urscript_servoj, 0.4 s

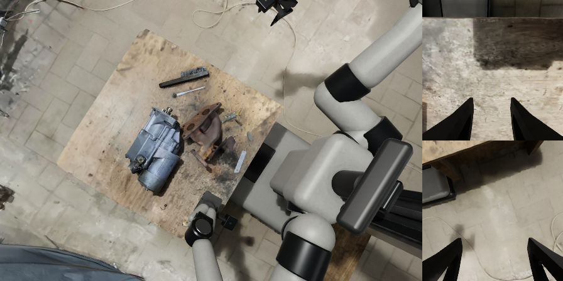R joints 0 131 -11 -115 55 -14 -55, 372 -392 181, 11 41 -91, 96 -27 0, 61. L joints -74 89 -107 -125 -70 -34 -34, 179 264 60, 1 -1 -100, -6 100 -1, 34. Camera 258 120 1021, 4 -6 -100, -83 -56 0
servoj([0.0043, 2.2917, -0.1960, -2.0079, 0.9622, -0.2462, -0.9642]) # right
rq_move(82) # right
servoj([-1.2981, 1.5550, -1.8692, -2.1886, -1.2203, -0.5877, -0.5920]) # left
rq_move(158) # left

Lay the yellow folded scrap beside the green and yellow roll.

rq_move(79) # right
servoj([-1.2944, 1.2598, -1.8915, -2.3461, -1.3191, -0.6519, -0.7534]) # left
rq_move(154) # left
